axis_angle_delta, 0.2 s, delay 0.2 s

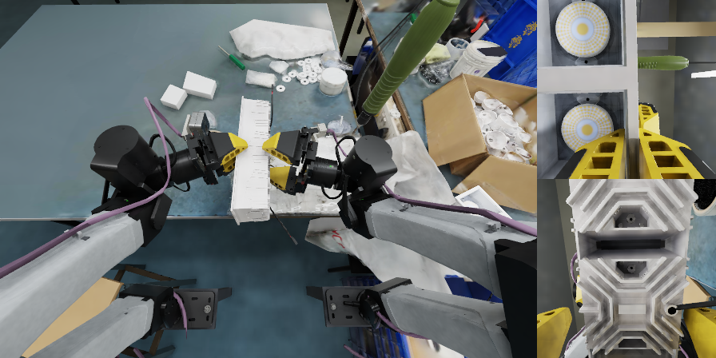R 276 1 201, 25 97 1, -1 1 -100, 94. L 285 52 236, 37 -93 -1, 2 0 100, 8. Camera 58 4 556, 44 -1 -90, -1 -100 0

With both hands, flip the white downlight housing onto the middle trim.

right position: 0.4 1.1 -0.5; rotation: -0.19 0.69 -0.70 1.0; gripper: 9.4
left position: 0.0 0.0 0.0; gripper: 0.0
